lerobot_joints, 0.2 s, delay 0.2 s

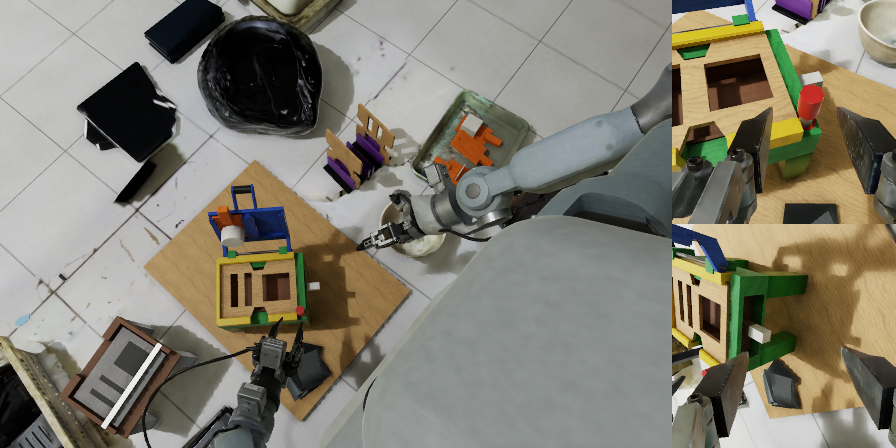R joints -106 7 12 123 123 -2 5, 244 -196 236, 38 54 -75, -36 -66 -66, 63. L joints 94 -52 -14 -116 -7 14 32, 260 39 229, 37 -74 -57, -87 -48 6, 42. Camera 123 51 1200, 21 -23 -95, -75 -67 0
{"right_j1.pos": -105.7, "right_j2.pos": 7.1, "right_j3.pos": 12.3, "right_j4.pos": 122.8, "right_j5.pos": 122.8, "right_j6.pos": -1.8, "right_j7.pos": 4.5, "right_grip.pos": 62, "left_j1.pos": 94.0, "left_j2.pos": -51.6, "left_j3.pos": -13.6, "left_j4.pos": -115.8, "left_j5.pos": -6.6, "left_j6.pos": 13.5, "left_j7.pos": 31.6, "left_grip.pos": 41}

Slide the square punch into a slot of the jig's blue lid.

{"right_j1.pos": -110.7, "right_j2.pos": -1.4, "right_j3.pos": 12.4, "right_j4.pos": 122.4, "right_j5.pos": 129.8, "right_j6.pos": 8.3, "right_j7.pos": 2.6, "right_grip.pos": 63, "left_j1.pos": 92.7, "left_j2.pos": -50.3, "left_j3.pos": -18.5, "left_j4.pos": -115.8, "left_j5.pos": -15.8, "left_j6.pos": 17.6, "left_j7.pos": 36.9, "left_grip.pos": 41}
